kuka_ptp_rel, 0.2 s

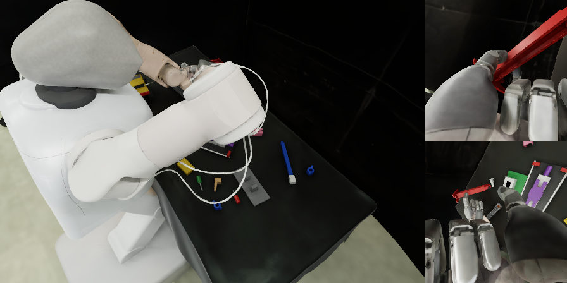R joints 138 -24 -54 114 -136 -12 -14, 461 13 276, 77 13 -62, 1 -98 -19, 49, tips -52 -68 201, -47 -126 200, -22 -78 97, -3 -80 91, 16 -85 80. L joints 85 -38 -40 67 43 -4 31, 616 205 131, 61 -78 12, 57 32 -75, 20, tips -41 82 194, -41 112 195, -25 78 97, -3 80 93, 15 86 83. Camera -18 -594 950, 36 49 -79, 80 -61 -1

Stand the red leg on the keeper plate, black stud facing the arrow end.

R: GRIP(51.5)
L: PTP_REL {A1 -2.87, A2 -0.84, A3 5.44, A4 5.51, A5 11.08, A6 2.59, A7 -1.45}
L: GRIP(2.7)
